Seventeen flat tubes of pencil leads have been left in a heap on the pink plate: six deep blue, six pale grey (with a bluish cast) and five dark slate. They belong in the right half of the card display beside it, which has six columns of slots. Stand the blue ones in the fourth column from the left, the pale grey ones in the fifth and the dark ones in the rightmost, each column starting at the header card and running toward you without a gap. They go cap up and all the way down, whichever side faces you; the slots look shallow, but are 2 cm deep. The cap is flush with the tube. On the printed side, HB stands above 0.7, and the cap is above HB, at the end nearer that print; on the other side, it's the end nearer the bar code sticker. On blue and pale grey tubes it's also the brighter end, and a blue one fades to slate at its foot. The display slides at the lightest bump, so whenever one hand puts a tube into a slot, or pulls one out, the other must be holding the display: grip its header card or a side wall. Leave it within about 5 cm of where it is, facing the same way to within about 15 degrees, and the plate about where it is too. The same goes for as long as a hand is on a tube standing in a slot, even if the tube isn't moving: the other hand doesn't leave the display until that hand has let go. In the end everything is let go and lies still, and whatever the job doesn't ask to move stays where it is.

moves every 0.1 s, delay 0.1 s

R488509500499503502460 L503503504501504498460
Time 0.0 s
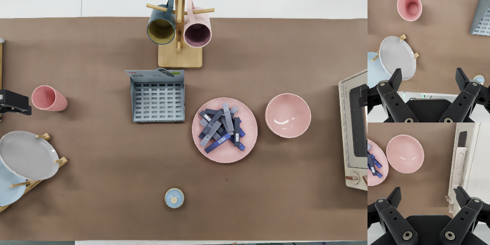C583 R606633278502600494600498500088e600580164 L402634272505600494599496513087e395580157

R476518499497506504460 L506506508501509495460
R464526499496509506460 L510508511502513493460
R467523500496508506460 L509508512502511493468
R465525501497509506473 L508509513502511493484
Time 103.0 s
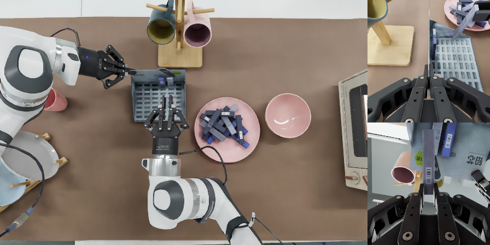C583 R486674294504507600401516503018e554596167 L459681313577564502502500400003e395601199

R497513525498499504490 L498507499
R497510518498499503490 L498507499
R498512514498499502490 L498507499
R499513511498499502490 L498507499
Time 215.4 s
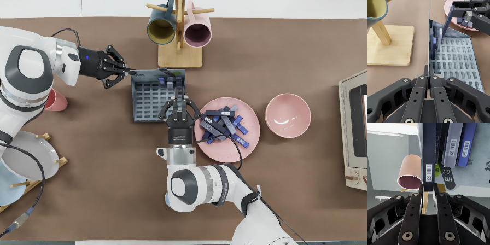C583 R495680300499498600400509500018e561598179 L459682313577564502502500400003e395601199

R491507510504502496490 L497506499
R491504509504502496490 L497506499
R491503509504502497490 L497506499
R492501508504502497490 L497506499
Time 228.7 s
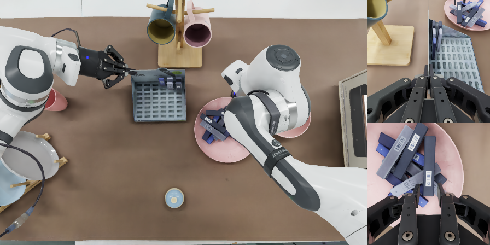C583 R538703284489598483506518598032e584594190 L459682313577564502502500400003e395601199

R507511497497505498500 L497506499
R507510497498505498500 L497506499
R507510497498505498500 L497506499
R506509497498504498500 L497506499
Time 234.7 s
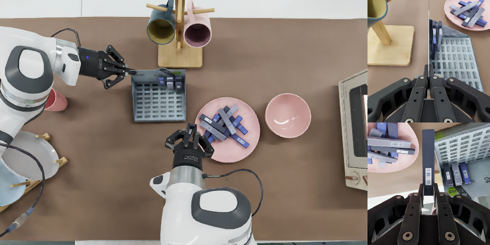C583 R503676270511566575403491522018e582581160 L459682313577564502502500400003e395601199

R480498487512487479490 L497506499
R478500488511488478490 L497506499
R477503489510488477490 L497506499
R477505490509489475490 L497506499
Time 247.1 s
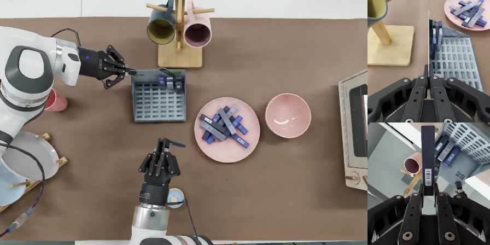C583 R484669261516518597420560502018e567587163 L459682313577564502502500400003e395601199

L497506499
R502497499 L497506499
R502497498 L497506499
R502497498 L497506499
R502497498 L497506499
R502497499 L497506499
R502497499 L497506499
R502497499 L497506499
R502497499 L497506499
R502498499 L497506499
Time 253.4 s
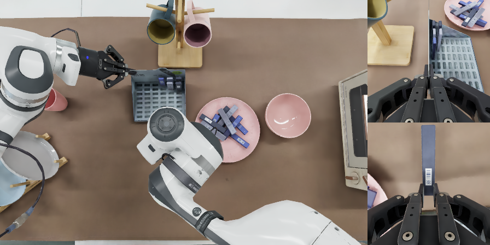C583 R488705261500600495400500508018e571597187 L459682313577564502502500400003e395601199

R497522501497499500490 L497506499
R497520501 L497506499
R498520501 L497506499
R498520500 L497506499
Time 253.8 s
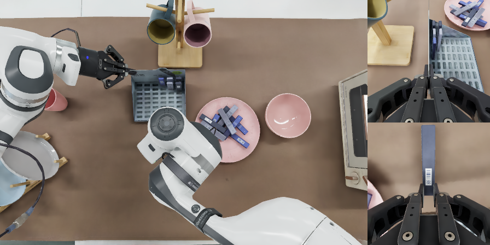C583 R488707261499600494400500508018e571598188 L459682313577564502502500400003e395601199

R499518500 L497506499
R499516500 L497506499
R500515500 L497506499
R500513500 L497506499
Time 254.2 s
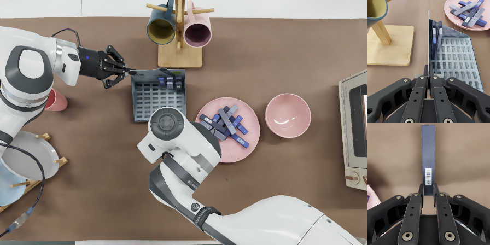C583 R488708261499600494400500508018e570598189 L459682313577564502502500400003e395601199

R500513500 L497506499
R500513500 L497506499
R500512501 L497506499
R499509502 L497506499
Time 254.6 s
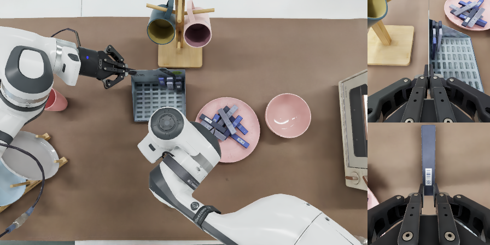C583 R488710261499600493400500508018e570599189 L459682313577564502502500400003e395601199

R499504503 L497506499
R498500504 L497506499
R499497504 L497506499
R500497502 L497506499
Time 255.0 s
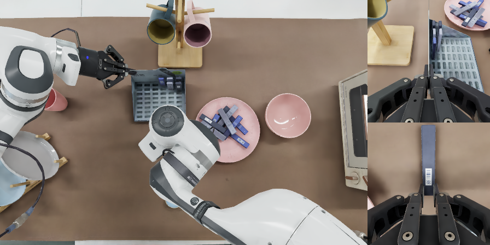C583 R487712261499600492400500508018e570600191 L459682313577564502502500400003e395601199

R501498501 L497506499
R502500499 L497506499
R502500499 L497506499
R502500498 L497506499
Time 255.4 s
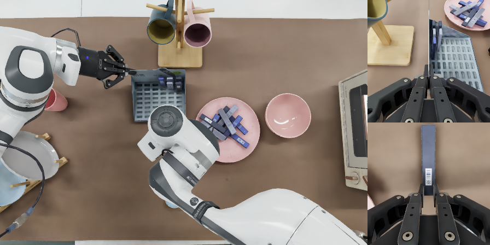C583 R487712262499600493400500507018e570601191 L459682313577564502502500400003e395601199

R502500498 L497506499
L497506499
R501500499500500500527 L497506499
R500500500500500500527 L497506499
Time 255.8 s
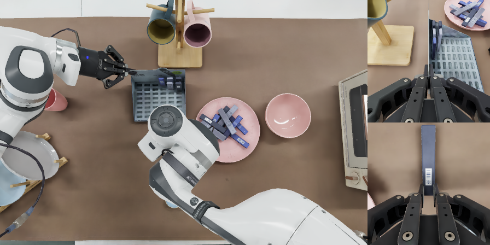C583 R487712261500600492400500507018e570601191 L459682313577564502502500400003e395601199

R500500500500500500527 L497506499
R500500500500500500520 L497506499
R500500500500500500507 L497506499
L497506499
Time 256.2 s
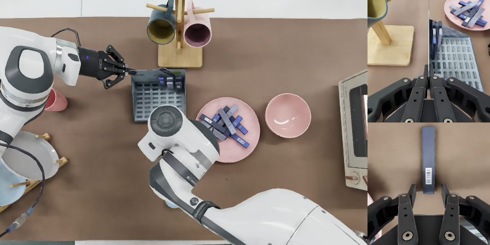C583 R487712261500600492400500507045e570601191 L459682313577564502502500400003e395601199

L497506499
L497506499
L497506499
L497506499
L497506499
L497506499
R500494500497500500500 L497506499
R500489500494500500500 L497506499
R499489500490500501500 L497506499
R497491501487500503500 L497506499
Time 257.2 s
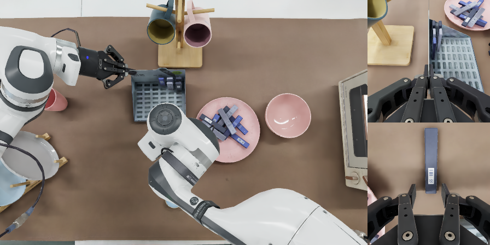C583 R489710261502599490400503507045e570601191 L459682313577564502502500400003e395601199

R494498500486501504500 L497506499
R491503500486501505500 L497506499
R489508499489501505500 L497506499
R488510497491500505500 L497506499
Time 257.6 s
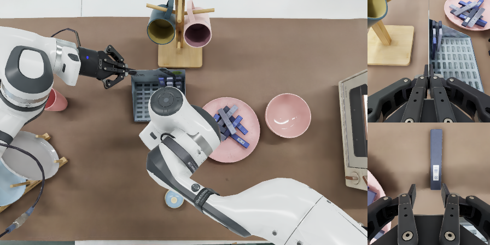C583 R490709262503598481400504507045e570604195 L459682313577564502502500400003e395601199

R488508496494500505500 L497506499
R489506495495500505500 L497506499
R490504495496500504500 L497506499
R491503495496500504500 L497506499
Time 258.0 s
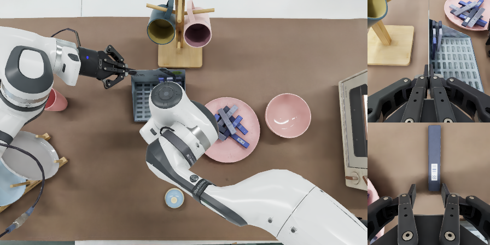C583 R490712263502597477400504507045e569607197 L459682313577564502502500400003e395601199

R491504495496500504500 L497506499
R492503496497500504500 L497506499
R491502496497500504500 L497506499
R491500496497501504500 L497506499
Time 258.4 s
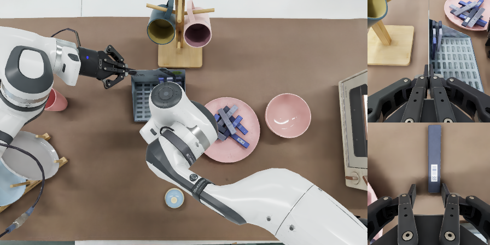C583 R490713262503597477400504507045e569607198 L459682313577564502502500400003e395601199

R491500496497501505500 L497506499
R491500496497501505500 L497505499
R491500496497501505500 L497506499
R493500498498500504500 L497506499
R495501500 L497506499
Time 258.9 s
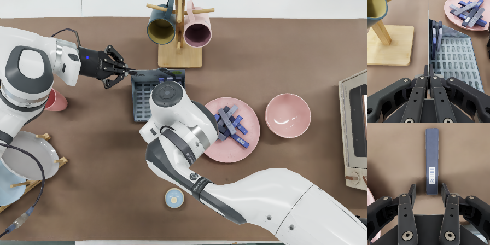C583 R489713261500597475400502507045e569608198 L459682313577564502502500400003e395601199

R497501500 L497506499
R498501500 L497506499
L497506499
L497506499
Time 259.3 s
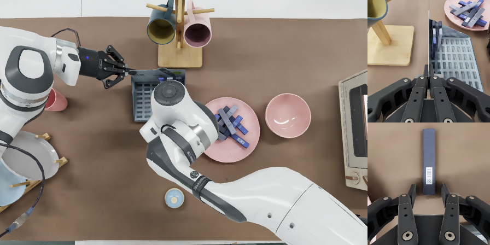C583 R488713261498597474400500507045e569608198 L459682313577564502502500400003e395601199

L497505499
L497506499
L497506499
R500499504 L497505499
R500499508500499500500 L497506499
R500499511500498500500 L497506499
R501500513 L497506499
R502501513499497498500 L497506499
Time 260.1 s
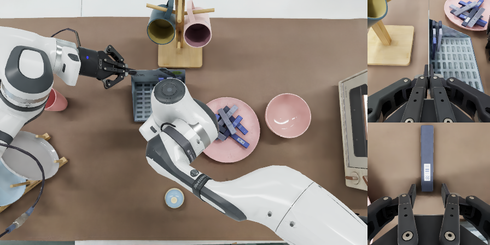C583 R487713263497597475400499506045e569609199 L459682313577564502502500400003e395601199

R503501513499497498500 L497506499
R503501514500497497500 L497506499
R503502515500496497500 L497506499
R504502511501497497500 L497506499
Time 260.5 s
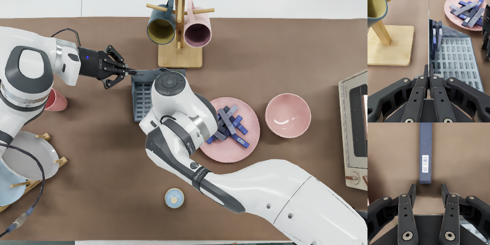C583 R486713266496596474400497504045e569611201 L459682313577564502502500400003e395601199

R505502508501498496500 L497506499
R506501505501498496460 L497506499
R507500504502498496460 L497506499
R506501503502498496460 L497506499
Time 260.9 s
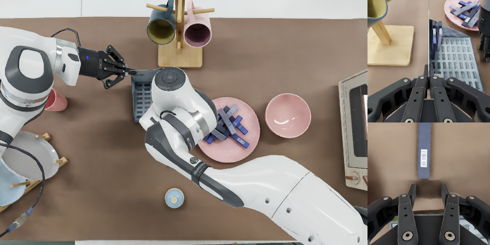C583 R486713268496596473400496503037e568613202 L459682313577564502502500400003e395601199

R507502502502498495471 L497505499
R507502502502498495486 L497506499
R504502502501499497500 L497506499
R501501502 L497505499
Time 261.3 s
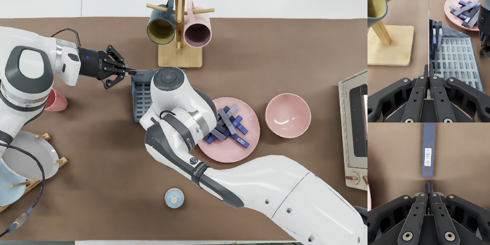C583 R487713269498596474400499502001e568614202 L459682313577564502502500400003e395601199

L497505499
L497506499
L497505499
L497506499
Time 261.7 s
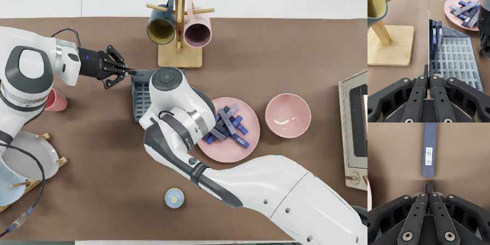C583 R487713269499597474400500501001e568614202 L459682313577564502502500400003e395601199

L497506499
L497505499
R500491499 L497505499
R500481499 L497506499
R500464499503500499500 L497505499
R499448498506499499500 L497505499
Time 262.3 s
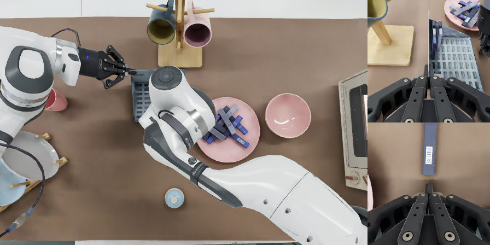C583 R487712270500597474400500501001e567613202 L459682313577564502502500400003e395601199

R499447494513497499500 L497506499
R501450490519494498500 L497506499
R503459486523493497500 L497505499
R506469482525492496500 L497505499
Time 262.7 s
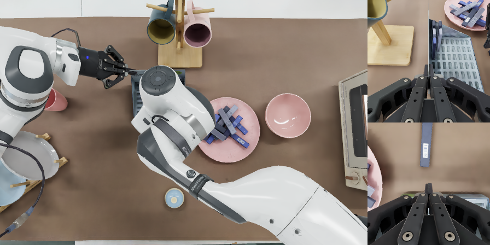C583 R485699272501599486400501498001e568608197 L459682313577564502502500400003e395601199

R509476480525492496500 L497506499
R512479480525492496500 L497505499
R514481481525492495500 L497505499
R515481483525493495500 L497505499
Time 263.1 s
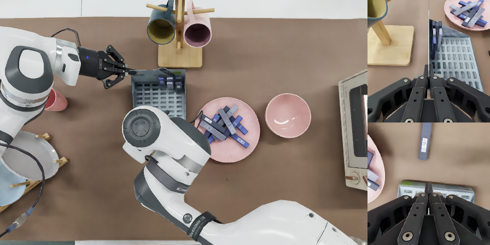C583 R482692271505599512401507490001e569598187 L459682313577564502502500400003e395601199

R515481483525493495500 L497506499
R515481483525493495500 L497505499
R515481483525493494500 L497505499
R514480483524493494500 L497505499
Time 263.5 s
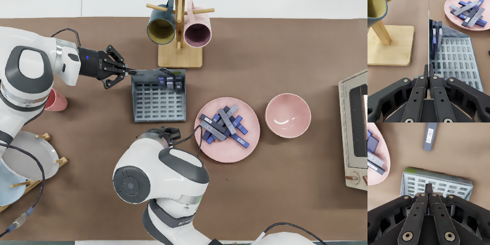C583 R482688269510592538403517485001e570592178 L459682313577564502502500400003e395601199

R514480483524493493500 L497505499
R513480484524493493500 L497505499
R513481484523493493500 L497505499
R514482483523493493500 L497505499
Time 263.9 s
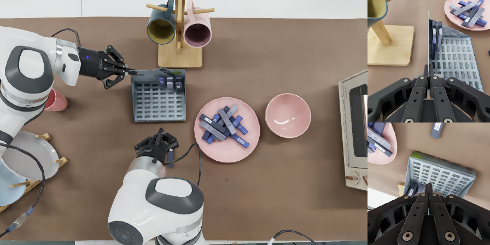C583 R481683268513578562406529484001e570589172 L459682313577564502502500400003e395601199

R516482484523494491500 L497506499
R516481483523495491500 L497505499
R516480483523496490500 L497505499
R515480483522496490500 L497506499
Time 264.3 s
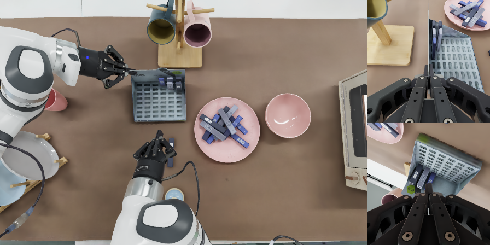C583 R481678266514558580410541487001e569588168 L459682313577564502502500400003e395601199

R516481484522496489500 L497505499
R515482485522496489500 L497505499
R515483486523497489500 L497505499
R514485486522497489500 L497505499
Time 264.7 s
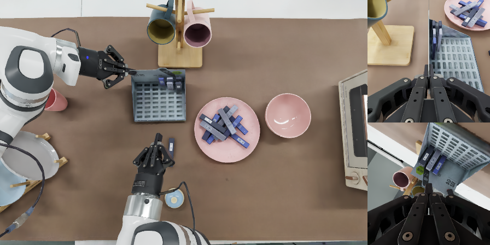C583 R481671264516535592415552495001e567588165 L459682313577564502502500400003e395601199

R512493489515498492500 L497505499
R511501492507499495500 L497505499
R511505495502499497500 L497505499
R512504498 L497505499
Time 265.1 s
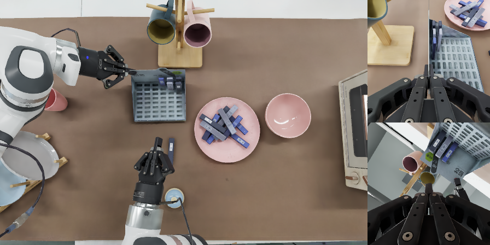C583 R481668261516519597419558503001e565589164 L459682313577564502502500400003e395601199

R512504497 L497505499
R512505496 L497505499
R511504496 L497505499
R509502496 L497505499
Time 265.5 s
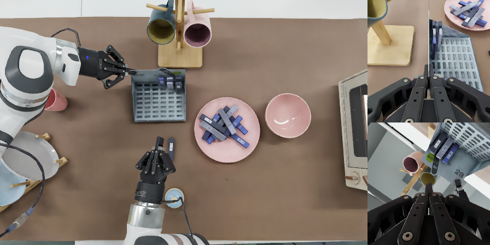C583 R482669262517518597419559503001e565589164 L459682313577564502502500400003e395601199

R506498497 L497505499
R504495498 L497505499
R503495498 L497505499
R501496499 L497505499
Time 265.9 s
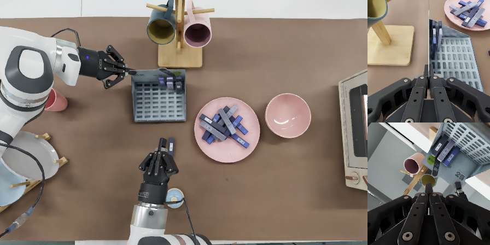C583 R484669261517518597420560503001e566588163 L459682313577564502502500400003e395601199

L497505499
R499502500 L497505499
R499503501 L497505499
R499503501 L497505499
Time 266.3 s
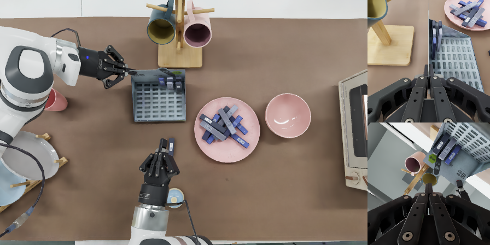C583 R484668260516518597420559502001e567587163 L459682313577564502502500400003e395601199

R499502502 L497505499
R499502501 L497505499
R499502501 L497505499
R499502501 L497505499
R499502501 L497505499
R499501501 L497505499
R499502501 L497505499
R499502501 L497505499
R499502501 L497505499
R499501501 L497505499
R499501501 L497505499
R504502502498502507531 L497505499
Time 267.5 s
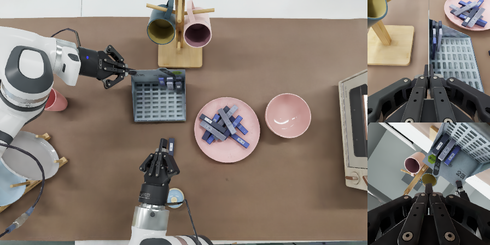C583 R484668260516518597420559502001e567587163 L459682313577564502502500400003e395601199

R508502502496504515531 L497505499
R513501503495506522531 L497505499
R518498501493507525519 L497505499
R520495499493509527507 L497505499
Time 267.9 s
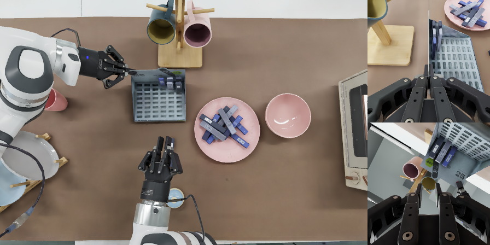C583 R485671262515523596412548502029e568587163 L459682313577564502502500400003e395601199

R523493497493509527500 L497505499
R525494495493510527500 L497505499
R526496494492510526500 L497505499
R527497493492511526500 L497505499
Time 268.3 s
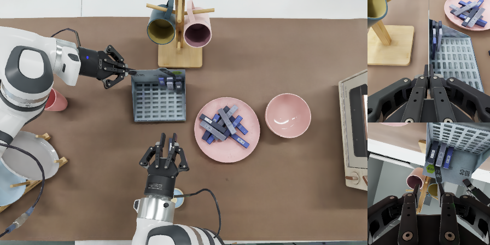C583 R489670264515534593403524507032e572585162 L459682313577564502502500400003e395601199

R527497493493512526500 L497505499
R526497493493513525500 L497505499
R526498493493513525500 L497505499
R525498493492514525500 L497505499
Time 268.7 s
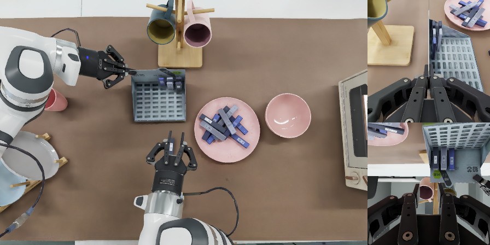C583 R494671265515544589401499517032e576583160 L459682313577564502502500400003e395601199

R525498493492514525500 L497505499
R525498493493515524500 L497505499
R525499493493516524500 L497505499
R525500492493516524500 L497505499
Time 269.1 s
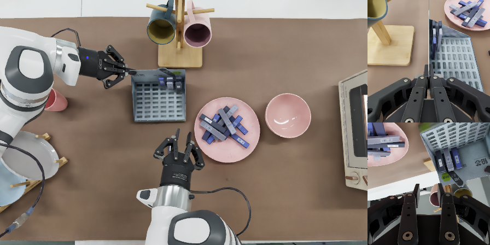C583 R499671266514554583408477531032e580581158 L459682313577564502502500400003e395601199

R524500492492517523500 L497505499
R524500492492517523500 L497505499
R524500493492518522500 L497505499
R524500493492518522500 L497505499
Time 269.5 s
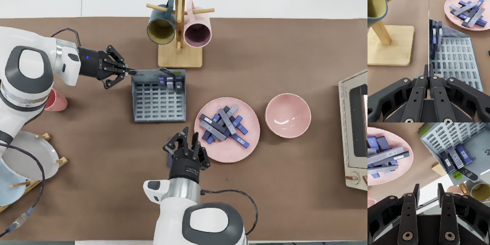C583 R504672267514563576421461547032e583580157 L459682313577564502502500400003e395601199

R523501492492519522500 L497505499
R523502492492520521500 L497505499
R522502491492520521500 L497505499
R522503491492520520500 L497505499
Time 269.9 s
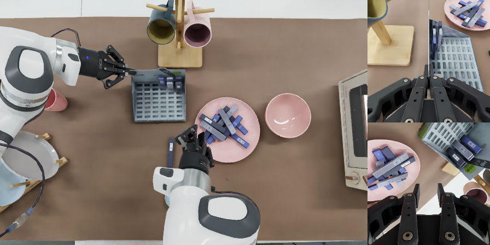C583 R509674267513571569440450563032e585580156 L459682313577564502502500400003e395601199

R522503492492521520500 L497505499
R522503492492522519500 L497505499
R521504492492522519500 L497505499
R520504491492522518500 L497505499
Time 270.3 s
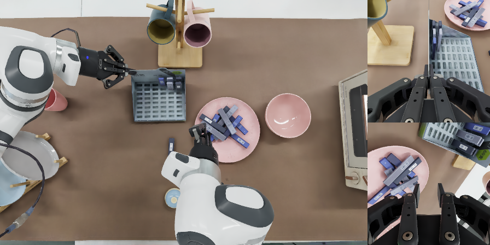C583 R514675268512579560464447577032e587579155 L459682313577564502502500400003e395601199

R520505491492522518500 L497505499
R520506491492523517500 L497505499
R520506491492523517500 L497505499
R519507491491524516500 L497505499
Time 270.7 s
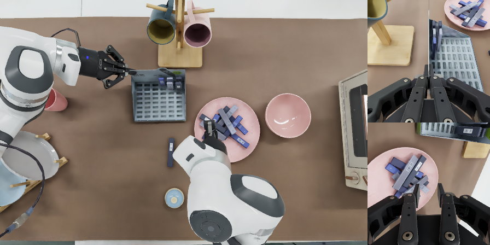C583 R519678269511585552491449586032e588579156 L459682313577564502502500400003e395601199

R519507491491524515500 L497505499
R518508491491525514500 L497505499
R518509491491525514500 L497505499
R518511491490526513500 L497505499
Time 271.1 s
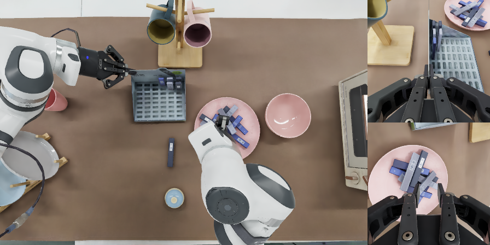C583 R524680270509590543518456588032e589579156 L459682313577564502502500400003e395601199

R518513491489526512500 L497505499
R517514491489526511500 L497505499
R515515492489526510500 L497505499
R514516494489526509500 L497505499
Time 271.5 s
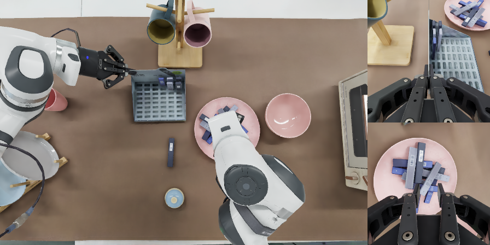C583 R530683269507594533545467583032e590579157 L459682313577564502502500400003e395601199

R513517495488527509500 L497505499
R512517497488527508500 L497505499
R510517498488527508500 L497505499
R509517500488527507500 L497505499
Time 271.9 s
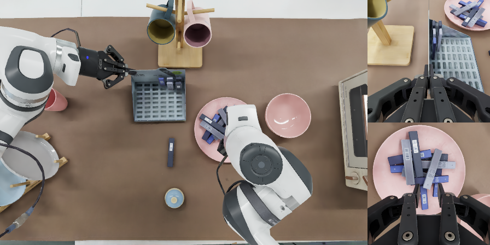C583 R536687269505597523567479571032e590580159 L459682313577564502502500400003e395601199

R508519500487527506500 L497505499
R506523500488524505500 L497505499
R503526499490520504500 L497505499
R499522499492514503500 L497505499
